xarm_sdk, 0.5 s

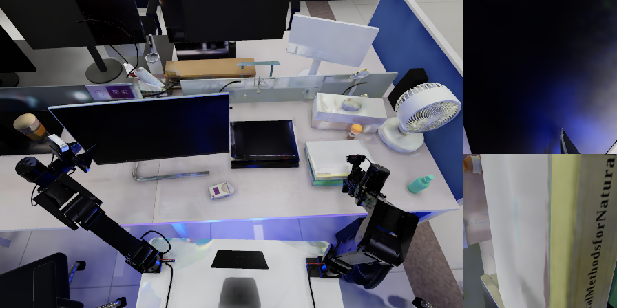R 353 -418 82, 81 -3 -59, -59 -3 -81, 80. L 354 538 219, 83 -56 -3, -56 -83 2, 46. Camera -129 20 957, 52 2 -85, 3 -100 -1
right.set_servo_cartesian([352.6, -417.8, 81.8, -126.3, -2.3, -90.1])
right.set_gripper_position(779)
left.set_servo_cartesian([354.0, 537.9, 219.5, 151.1, -88.2, -5.1])
left.set_gripper_position(449)

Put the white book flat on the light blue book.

right.set_servo_cartesian([301.7, -411.7, 79.3, -130.5, -0.2, -89.2])
right.set_gripper_position(773)
left.set_servo_cartesian([354.6, 534.6, 214.5, 121.3, -87.1, 24.0])
left.set_gripper_position(11)
